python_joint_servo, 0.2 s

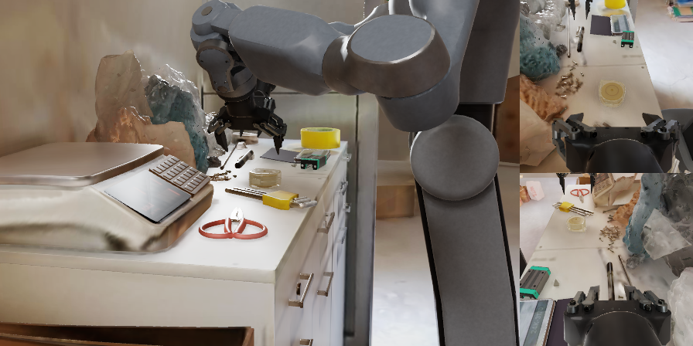R joints -25 31 -6 61 26 13 -87, 456 -348 69, 3 75 -66, 100 -4 0, 41. L joints 40 -44 2 -111 -5 32 71, 360 46 85, -1 -68 -73, -100 3 -1, 98. Camera 94 1233 276, 20 -96 -19, -98 -21 0
right.servo_j([-0.437, 0.536, -0.112, 1.060, 0.454, 0.233, -1.526])
right.gripper.move(0.041)
left.servo_j([0.691, -0.762, 0.027, -1.935, -0.088, 0.557, 1.232])
left.gripper.move(0.098)

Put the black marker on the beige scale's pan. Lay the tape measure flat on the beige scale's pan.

right.servo_j([-0.370, 0.530, -0.203, 1.029, 0.473, 0.254, -1.527])
right.gripper.move(0.040)
left.servo_j([0.614, -0.760, 0.111, -1.903, -0.113, 0.547, 1.220])
left.gripper.move(0.097)
